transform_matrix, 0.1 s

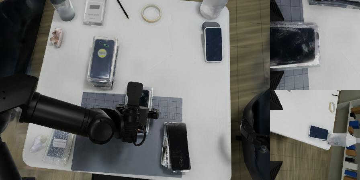R 377 -339 144, 78 22 -59, 28 -96 2, 108. L 373 64 23, 33 -3 -94, -5 -100 1, 106. Camera 197 59 914, 27 3 -96, 9 -100 0
right matrix: 0.559 0.282 0.780 0.377 0.180 -0.959 0.218 -0.339 0.809 0.018 -0.587 0.144; gripper: 0.108
left matrix: 0.941 -0.052 0.335 0.373 -0.046 -0.999 -0.026 0.064 0.336 0.009 -0.942 0.023; gripper: 0.106

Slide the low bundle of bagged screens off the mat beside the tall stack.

left matrix: 0.939 -0.027 0.343 0.414 -0.025 -1.000 -0.009 0.068 0.343 0.000 -0.939 0.023; gripper: 0.099
